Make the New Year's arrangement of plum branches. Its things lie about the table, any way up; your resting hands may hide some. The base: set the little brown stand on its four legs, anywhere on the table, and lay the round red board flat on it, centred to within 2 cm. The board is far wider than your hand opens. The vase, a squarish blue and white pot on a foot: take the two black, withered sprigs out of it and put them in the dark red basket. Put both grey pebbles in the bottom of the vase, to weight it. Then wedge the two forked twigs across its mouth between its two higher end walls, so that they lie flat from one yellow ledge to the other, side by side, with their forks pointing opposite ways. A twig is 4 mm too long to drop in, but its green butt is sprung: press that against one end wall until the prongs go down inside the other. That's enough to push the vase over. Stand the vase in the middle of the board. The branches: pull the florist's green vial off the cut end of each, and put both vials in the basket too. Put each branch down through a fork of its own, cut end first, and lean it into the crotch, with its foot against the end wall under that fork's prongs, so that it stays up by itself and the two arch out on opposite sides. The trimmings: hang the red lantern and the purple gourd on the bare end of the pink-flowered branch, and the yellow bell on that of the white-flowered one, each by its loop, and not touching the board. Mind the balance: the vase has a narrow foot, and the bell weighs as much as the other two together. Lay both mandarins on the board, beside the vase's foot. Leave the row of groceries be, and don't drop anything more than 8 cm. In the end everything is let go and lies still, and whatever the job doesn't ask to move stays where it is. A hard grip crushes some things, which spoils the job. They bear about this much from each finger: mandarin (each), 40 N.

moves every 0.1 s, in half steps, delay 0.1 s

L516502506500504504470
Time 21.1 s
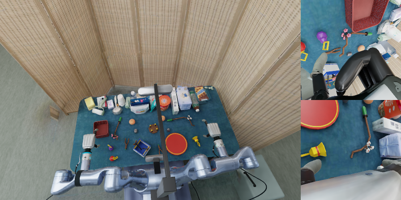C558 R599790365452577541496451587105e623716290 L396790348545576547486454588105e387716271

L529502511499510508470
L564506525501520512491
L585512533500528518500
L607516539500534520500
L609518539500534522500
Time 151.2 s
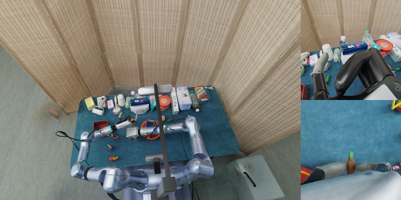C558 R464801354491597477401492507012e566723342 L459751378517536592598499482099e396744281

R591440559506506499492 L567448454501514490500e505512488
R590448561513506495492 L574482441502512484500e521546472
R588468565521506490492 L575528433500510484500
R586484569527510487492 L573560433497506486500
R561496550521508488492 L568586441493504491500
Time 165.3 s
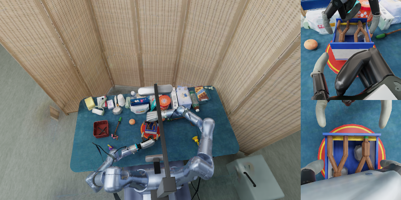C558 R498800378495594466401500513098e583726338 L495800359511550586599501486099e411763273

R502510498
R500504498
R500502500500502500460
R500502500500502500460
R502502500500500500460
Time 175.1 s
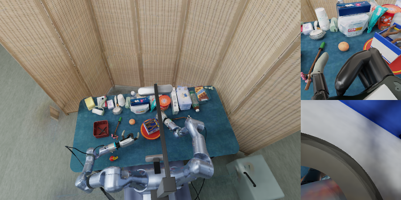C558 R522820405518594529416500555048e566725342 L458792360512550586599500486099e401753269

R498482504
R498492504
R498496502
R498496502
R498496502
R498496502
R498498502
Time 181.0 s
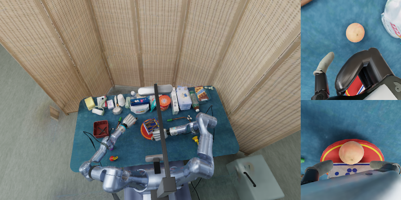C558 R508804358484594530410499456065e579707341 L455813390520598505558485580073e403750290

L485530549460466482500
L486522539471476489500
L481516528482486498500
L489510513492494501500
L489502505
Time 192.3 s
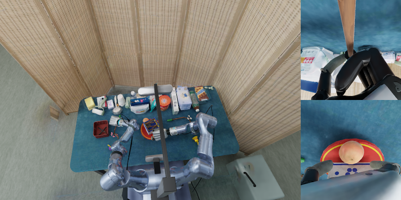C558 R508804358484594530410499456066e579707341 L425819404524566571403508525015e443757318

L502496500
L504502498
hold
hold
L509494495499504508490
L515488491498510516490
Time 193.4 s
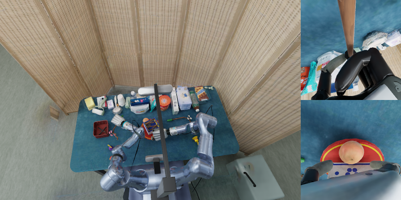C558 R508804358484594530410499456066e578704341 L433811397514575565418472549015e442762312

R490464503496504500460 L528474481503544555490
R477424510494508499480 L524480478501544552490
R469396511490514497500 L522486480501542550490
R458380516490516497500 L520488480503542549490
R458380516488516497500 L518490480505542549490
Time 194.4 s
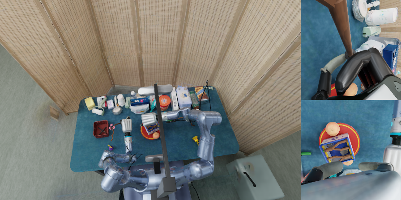C558 R488754363492600501401493486027e564669327 L446803387495572569521433571015e425760306

R417420524468524499500 L508494477509538553490
R407454523464526498500 L511494475511538555490
R399484522460528496500 L513494475510538557490
R408538515466526495500 L510492477511536555490e464470502
R419576510472522497500 L512492479511534555490e463464504
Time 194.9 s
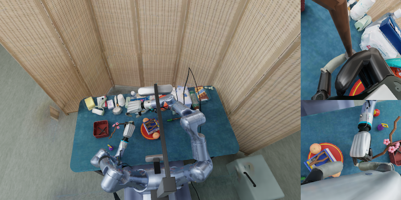C558 R463745369488594468401493515027e546670326 L451801381488561578572451549015e418754308

R439602504474520497500 L506496480509530555490
R451604503482516498500 L512494481509530553490
R470580499488512499500 L510496485506522539490
R482550498492508499500 L505498490502514524490
R492520501 L502500496501506510490
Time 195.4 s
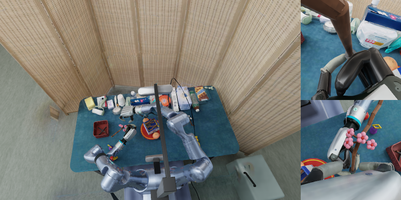C558 R452766369484588455404498529027e534683331 L453799377484549585594482529015e412746311

R498508500
hold
hold
hold
R500506498502504502500
R499510494504508502500
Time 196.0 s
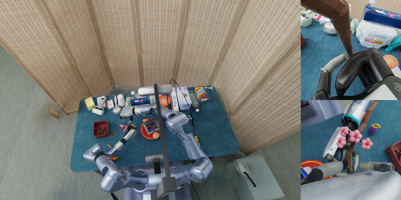C558 R452767369484589457404497529027e535684332 L453799377484549586594483528015e412745311

R497518488503518506500
R495518487505522509500
R499512486495520506500
R497504488491514505500
R497508492499512506500
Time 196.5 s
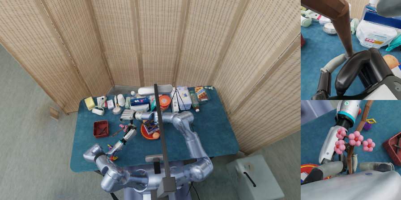C558 R452771367475590463409492541027e539683333 L453799377484549586594483528015e412745311

R495512489501514506500
R495512487499514506500
R497510492504512504500
R499508494502510502500
R499508494502510502500
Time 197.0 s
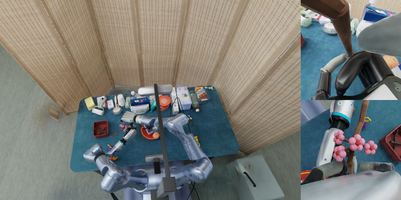C558 R451774365469589468414488550027e532682329 L453799377484549586594483528015e412745311

R499510494504510504500
R497508494502506502500
hold
R498498500502498500476
R500498500502498500476
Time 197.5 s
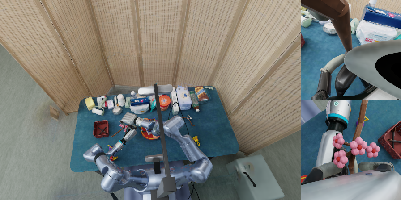C558 R451775364466589470417486554007e528682326 L453799377484549586594483528015e412745311

hold
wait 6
R500498500 L500502500
R500494498 L500504502
R498488496 L502510504
R497486494 L501516506
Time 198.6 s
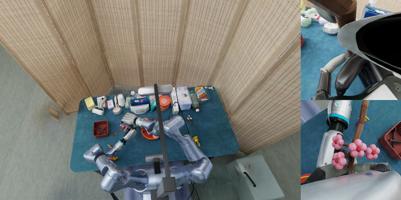C558 R451774364466590471416486553007e528681326 L453800377484549586595482528015e412745311

R497488494 L501514506
R497490492 L501510506
R497488492 L501510508
R497490492 L499510508
R499494492 L499508506
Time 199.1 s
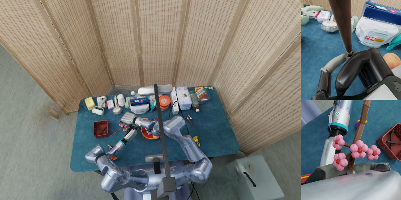C558 R450771363466590472417485553007e528679324 L454803378484549586595483527015e414748310

R499496492 L499506506
R501498494 L498502504
R500502496 L498500504
R500504496
R500504496
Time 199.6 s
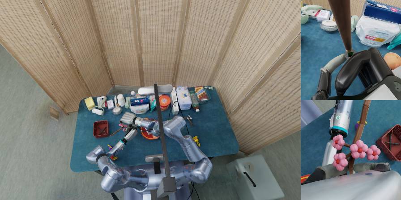C558 R450770362466590472417485553007e528677323 L454804379484549586595483527015e415749310

R500504496
R500502496
R500502498
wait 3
R513496507498504498497 L499504492496500498490
R529492515496506496497 L500510482494498497490
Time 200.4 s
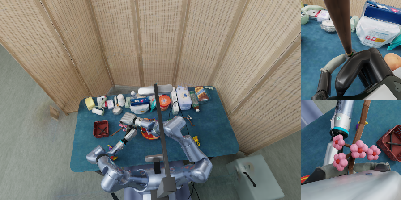C558 R451770362466590471417486554007e530676323 L454805379484550585594482528015e414750309

R559482534493512491497 L485518466489494491490
R586478549491518485497 L474524455484488482490
R601478554490522483497 L439516466482480478490
R607482551488522483497 L412506479481472474490
R606496547487520487497 L391488503486468480490
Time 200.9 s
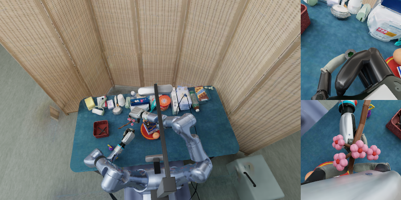C558 R472766373473590467425502566007e541670324 L443809371482564575586473544015e409749304

R600504544487518489497 L390478515488472483490e451462469
R573510531491514493497 L385472523488470483490e449452471
R546510523494510495497 L381470526487466485490
R519506508 L385472527485464484490
R508500505 L385476525483462484490
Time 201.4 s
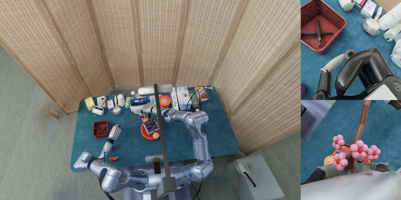C558 R488768379475589463433512573007e553669326 L414804376474577559563468570015e400739299

R500496502 L393484525486456480490e474452483
L403490526486452479490e480464484
L419508524488454477490
L433516523492456479490
L464536517495472485490
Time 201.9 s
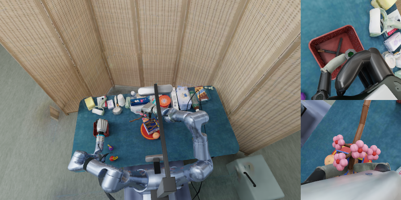C558 R488768379475589463433512574007e553669327 L388804382469588536521469593015e396733298

L489546513499486492490
L496560504498494498490
L500560502
L500560500e526560484
L500558498e528558483
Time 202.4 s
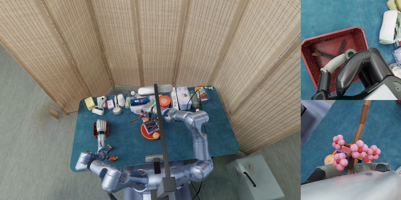C558 R488768379475589463433511574007e553669326 L387818384471589534515469594015e401743299

L496542498
L498528498
L498512500
L500504498
L500500500500500500520
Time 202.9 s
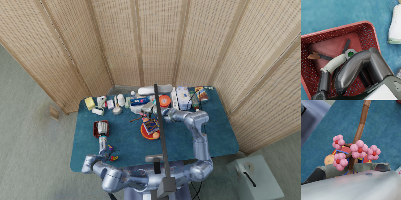C558 R488768379475589463433511574007e553669326 L387825384470589534514469594015e405750297

L500500500500500500520
L500500500500500500512
hold
hold
hold
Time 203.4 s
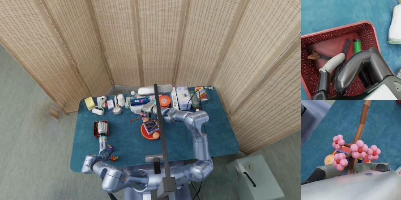C558 R488768379475589463433511574007e553669327 L387825384470589534514469594026e405750297

hold
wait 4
R502506502 L500488500
R504512502 L500478500
R510526503 L498452500
R514536505 L498432500
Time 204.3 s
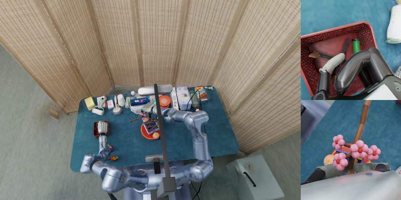C558 R488769380474589463433511574007e552670327 L387820383470589533515470594026e403746297

R512528503 L498450502
R508530503502500496497 L500452502
R508538505505500494497 L502444500
R506530499 L500452502e479466486
R504530500500500496497 L502470502e485482484
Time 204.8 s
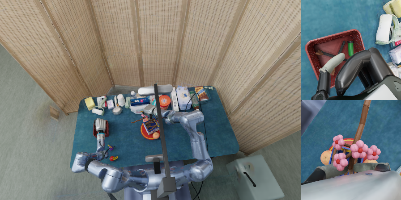C558 R491777381477591465434512574007e548673329 L387807384470589534515469594026e396735296

R504536502503500494497 L500480498
R504532500 L498482502
R502524500502500496497 L498492500
R502524500503500494497
R500522500
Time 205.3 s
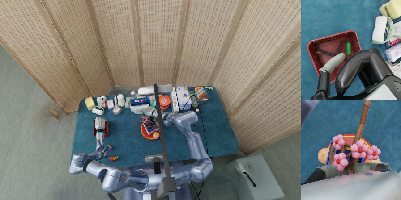C558 R491785381481592466434513574007e542676330 L387804384471589534514469594026e395733295

R500518500502500496497
R502512500
R500512500502500496497
R500514500503500494497
R498514498503500494497
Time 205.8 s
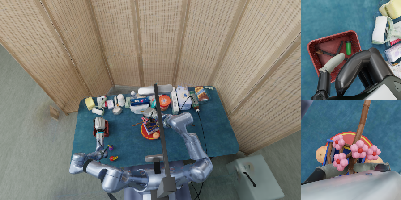C558 R491788381484593468434514574007e537678329 L387804384470589534514469594026e395733295

R498510500503500494497
R498508500
R500504500
hold
hold
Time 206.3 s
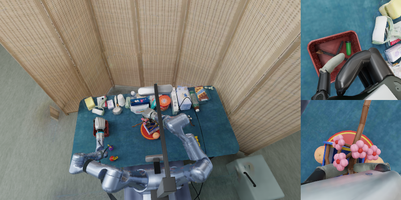C558 R490789381487594469435515574007e533679328 L387804384470589534514469594026e395733295

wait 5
R500502500502498498497
hold
R498502498502492500497
R498502500504488502497
R500502502504490502497
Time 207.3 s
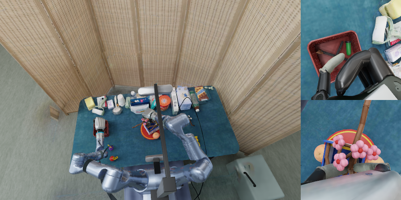C558 R491790381488595470431514571007e534680329 L387804384470589534514469594026e395733295

R498500502504494500497
hold
hold
hold
hold
hold
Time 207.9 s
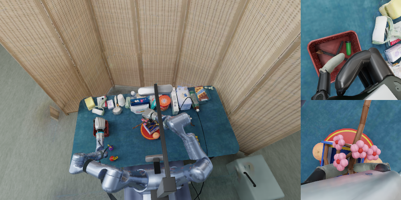C558 R490790381489595472429513570007e535680330 L387804384470589534514469594026e395733295

hold
hold
hold
hold
hold
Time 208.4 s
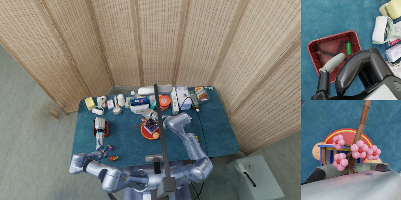C558 R490790381489595472429512569007e535680330 L387804384470589534514469594026e395733295

R500500500500500500523
R500500500500500500523
R500500498500500500513
hold
hold
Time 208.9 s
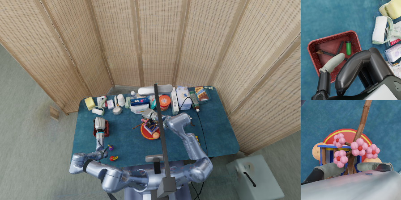C558 R490790381489595472429512569019e536680329 L387804384470589534514469594026e395733295

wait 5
R500500502
R501486506
R503472508
R505454515
R506446517
R506454517
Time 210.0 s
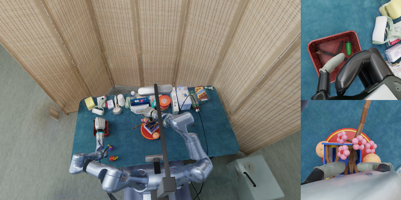C558 R491782383489595472429512569019e539676329 L387804384470589534514469594026e395733295

R505470513
R504486504
R500494502
hold
hold
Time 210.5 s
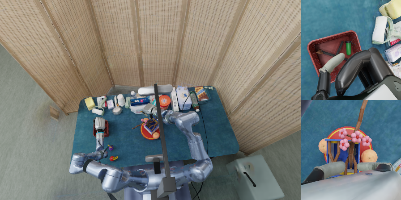C558 R492778384489595472429512570019e544673328 L387804384470589534514469594026e395733295

hold
R516498504496508502500
R534494505494516503500
R573498513496528504500
R600504520496536504500
R612516523500534502500
R612524523506530501500
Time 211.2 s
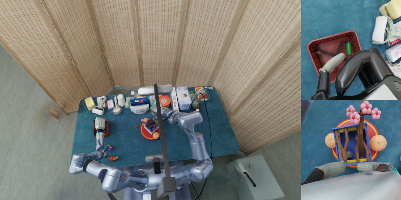C558 R510779388479594472447513584019e547672328 L387804384470589534514469594026e395733295

R619534520508528499500
R619538518510528499500
R617544514508526499500
R615548514508524501500
R611554515508524503500
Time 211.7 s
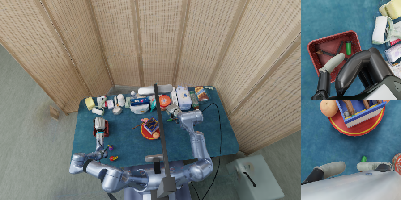C558 R540789392475596485467506594019e553680334 L387804384470589534514469594026e395733295

R609560517506524505500
R596568526504520504500
R587574533499518506500
R566582543497514506500
R557588550495510506500
